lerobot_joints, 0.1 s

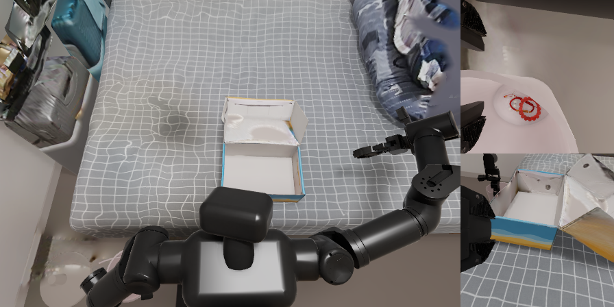R joints 62 -111 -50 -56 -59 62 94, 392 -495 819, 6 71 -70, 14 -70 -70, 0. L joints 22 42 -34 -69 -115 -23 -22, -4 419 253, -3 14 -99, -15 98 15, 65. Camera -35 31 1757, 42 -2 -91, -2 -100 2
{"right_j1.pos": 62.4, "right_j2.pos": -111.3, "right_j3.pos": -50.4, "right_j4.pos": -55.6, "right_j5.pos": -58.9, "right_j6.pos": 61.9, "right_j7.pos": 93.7, "right_grip.pos": 0, "left_j1.pos": 21.9, "left_j2.pos": 42.4, "left_j3.pos": -33.6, "left_j4.pos": -68.6, "left_j5.pos": -114.9, "left_j6.pos": -22.5, "left_j7.pos": -22.3, "left_grip.pos": 79}

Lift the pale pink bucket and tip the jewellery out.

{"right_j1.pos": 62.4, "right_j2.pos": -111.3, "right_j3.pos": -50.4, "right_j4.pos": -55.6, "right_j5.pos": -58.9, "right_j6.pos": 61.9, "right_j7.pos": 93.7, "right_grip.pos": 0, "left_j1.pos": 21.6, "left_j2.pos": 41.8, "left_j3.pos": -33.9, "left_j4.pos": -67.7, "left_j5.pos": -115.4, "left_j6.pos": -21.7, "left_j7.pos": -22.0, "left_grip.pos": 30}
